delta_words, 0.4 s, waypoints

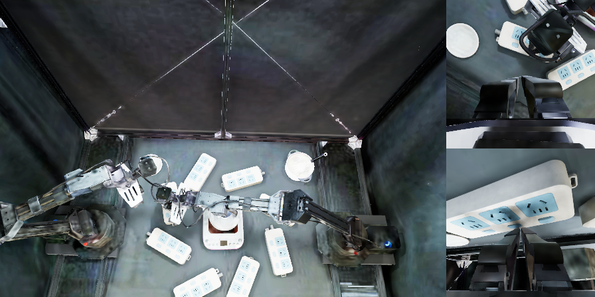R -196 1201 330, -67 73 11, -21 -4 -98, 0. L -260 1034 334, 24 96 11, 54 -3 -84, 0. Camera 1247, 2 90 44, 100 -2 0

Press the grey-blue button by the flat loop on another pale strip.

R right 7 down 1 near 33 ccw 3 tipright 1 L right 49 down 15 away 50 tipnear 1 ccw 4 tipleft 3
